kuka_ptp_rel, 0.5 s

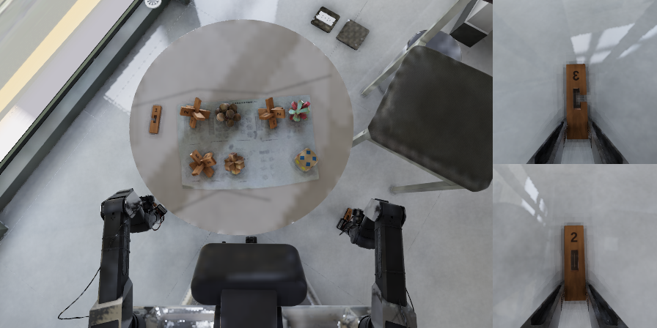R joints -16 174 -60 -62 5 15, 193 -433 13, 12 -7 -99, -46 -89 1, 24. L joints 13 171 -70 -47 -2 -34, 241 433 14, 11 10 -99, 70 -72 1, 24. Camera 302 0 1161, 15 2 -99, 0 -100 -2

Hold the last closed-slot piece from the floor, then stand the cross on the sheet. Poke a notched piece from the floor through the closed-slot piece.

R: PTP_REL {A1 -0.39, A2 -5.50, A3 9.57, A4 -3.97, A5 1.77, A6 1.90}
R: GRIP(0.0)
L: PTP_REL {A1 -0.14, A2 -6.72, A3 11.71, A4 -6.68, A5 0.93, A6 2.76}
L: GRIP(0.0)
